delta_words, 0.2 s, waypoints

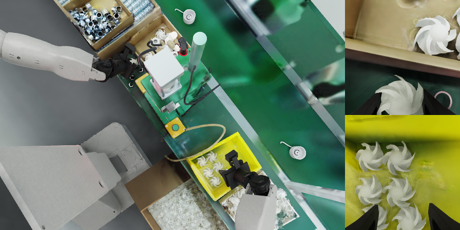R 214 1044 -106, -38 90 22, 84 24 48, 53. L -184 1099 354, 43 81 40, 76 -8 -65, 45. Camera 1117, -1 99 11, 100 1 0

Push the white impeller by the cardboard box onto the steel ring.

R right 0 tipaway 0 close 1 L left 3 down 2 near 3 tipnear 1 tipleft 2 close 3
